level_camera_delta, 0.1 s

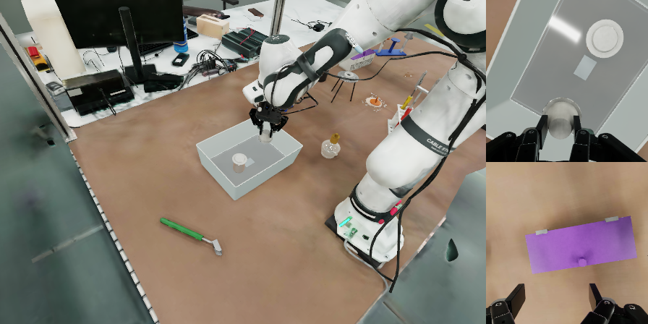R 750 606 1466, -11 99 7, 91 7 41, 80. L 133 658 717, 4 100 1, -94 3 35, 36. Camera 788, 5 76 65, 100 -7 0

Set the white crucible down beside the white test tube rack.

R484467462492501505501 L505471504498496497464
